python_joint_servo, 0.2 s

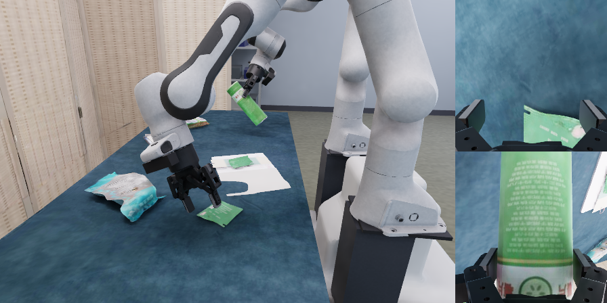R joints -10 -1 -23 -144 56 123 47, 435 -375 174, 36 60 -72, -34 80 50, 62. L joints -17 25 26 -123 4 123 -104, 450 375 62, -42 17 -89, 81 -36 -45, 85. Camera 296 1005 469, 14 -92 -38, -99 -15 0
right.servo_j([-0.180, -0.023, -0.409, -2.510, 0.974, 2.154, 0.827])
right.gripper.move(0.062)
left.servo_j([-0.289, 0.440, 0.461, -2.148, 0.070, 2.139, -1.813])
left.gripper.move(0.085)

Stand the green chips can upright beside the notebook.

right.servo_j([-0.173, -0.046, -0.407, -2.560, 1.097, 2.067, 0.551])
right.gripper.move(0.042)
left.servo_j([-0.278, 0.478, 0.451, -2.118, 0.051, 2.141, -1.787])
